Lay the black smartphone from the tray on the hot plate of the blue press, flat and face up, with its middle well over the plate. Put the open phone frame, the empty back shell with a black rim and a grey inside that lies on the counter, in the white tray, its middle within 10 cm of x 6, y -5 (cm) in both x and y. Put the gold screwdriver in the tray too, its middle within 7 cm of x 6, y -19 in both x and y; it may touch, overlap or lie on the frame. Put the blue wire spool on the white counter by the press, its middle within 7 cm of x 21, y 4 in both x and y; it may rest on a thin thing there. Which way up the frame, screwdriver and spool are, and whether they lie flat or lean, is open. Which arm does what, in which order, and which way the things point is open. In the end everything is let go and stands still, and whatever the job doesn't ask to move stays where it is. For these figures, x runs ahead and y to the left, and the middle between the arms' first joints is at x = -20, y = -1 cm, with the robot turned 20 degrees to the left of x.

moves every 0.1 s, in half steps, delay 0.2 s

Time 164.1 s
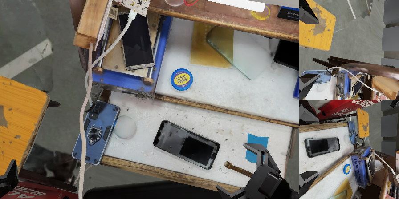C580 R545719252432553550557495582106e637634188 L422693258513560579599498485107e443660136

hold
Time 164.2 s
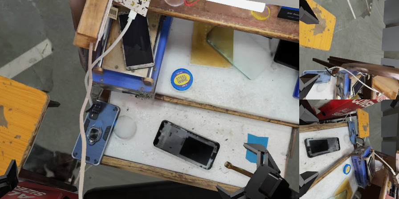C580 R545719252432553550557495582106e637634188 L422693258513560579599498485107e443660136

done
